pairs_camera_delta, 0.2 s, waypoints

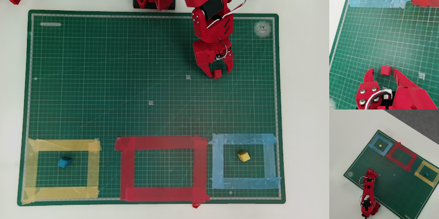R 121 -86 404, 29 46 84, -95 23 21, 34. Camera 420, 2 -6 -100

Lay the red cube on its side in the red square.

position x=+0 y=+0 z=+0 rotation rx=+0.0 ry=+0.0 rz=+0.1 grip=-3
